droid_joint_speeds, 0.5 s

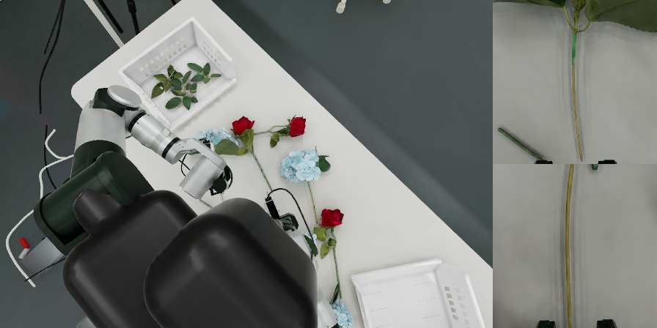R joints -32 -38 62 -106 -15 65 -86, 223 -83 52, 23 17 -96, 92 -35 15, 23. L joints -35 56 -64 -132 29 89 -47, 162 186 134, 6 8 -99, 83 -55 1, 24. Camera 153 20 1056, 13 13 -98, 72 -69 0

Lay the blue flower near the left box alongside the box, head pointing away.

[0.04, -0.17, -0.07, -0.26, -0.07, 0.07, 0.03, 0.73, 0.04, -0.06, -0.04, 0.21, -0.06, -0.16, 0.03, 0.72]
